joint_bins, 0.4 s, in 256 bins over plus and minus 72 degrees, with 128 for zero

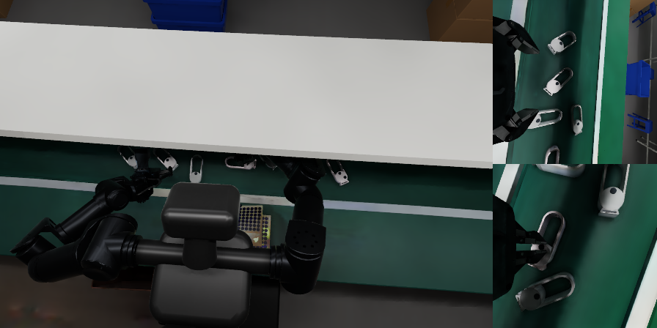R joints -49 -11 68 -55 -103 65 -51, 412 -53 38, 0 1 -100, 34 -94 -1, 12. L joints 27 59 -8 -129 83 31 50, 329 301 133, 57 5 -82, 9 -100 0, 106. Camera 4 -113 1311, 30 4 -95, 7 -100 -2

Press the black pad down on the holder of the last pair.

127 129 129 130 129 127 131 18 128 128 128 128 128 128 128 254
